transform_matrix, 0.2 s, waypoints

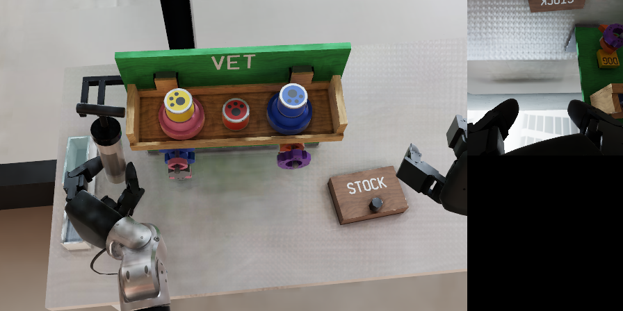R 296 -219 233, 79 3 -61, -2 100 2, 54, tips -14 50 130, -16 113 128, -47 42 59. L 371 205 106, 93 -30 -21, 31 95 -1, 34, tips 8 63 125, 9 105 132, 45 42 55. Camera 51 56 776, 43 -4 -90, -10 -100 0
right matrix: -0.609 -0.024 0.793 0.296 0.002 0.999 0.032 -0.219 -0.793 0.021 -0.608 0.233; gripper: 0.054; thumb: -0.014 0.050 0.130; index: -0.016 0.113 0.128; middle: -0.047 0.042 0.059
left matrix: -0.207 0.306 0.929 0.371 0.053 0.952 -0.301 0.205 -0.977 -0.013 -0.213 0.106; gripper: 0.034; thumb: 0.008 0.063 0.125; index: 0.009 0.105 0.132; middle: 0.045 0.042 0.055

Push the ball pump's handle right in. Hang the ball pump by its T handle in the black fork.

right matrix: -0.616 0.013 0.788 0.298 0.010 1.000 -0.009 -0.229 -0.788 0.003 -0.616 0.232; gripper: 0.060; thumb: -0.014 0.051 0.130
left matrix: -0.209 0.296 0.932 0.376 0.051 0.955 -0.292 0.209 -0.977 -0.014 -0.214 0.104; gripper: 0.014; thumb: 0.007 0.064 0.125
